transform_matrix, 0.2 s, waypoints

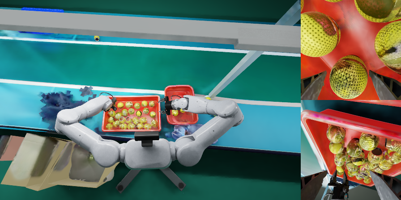R 339 -89 161, 12 71 -70, -97 -7 -24, 66. L 410 311 44, 26 -1 -97, -74 64 -20, 64. Camera -14 -18 1310, 34 0 -94, -3 -100 -1
right matrix: 0.220 -0.968 0.122 0.339 -0.705 -0.071 0.706 -0.089 -0.674 -0.241 -0.698 0.161; gripper: 0.066
left matrix: -0.622 -0.739 0.259 0.410 -0.766 0.642 -0.006 0.311 -0.162 -0.202 -0.966 0.044; gripper: 0.064

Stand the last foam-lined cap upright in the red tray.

right matrix: 0.219 -0.968 0.123 0.339 -0.706 -0.071 0.705 -0.089 -0.674 -0.241 -0.699 0.161; gripper: 0.067
left matrix: -0.621 -0.738 0.265 0.411 -0.767 0.642 -0.011 0.310 -0.162 -0.210 -0.964 0.077; gripper: 0.065
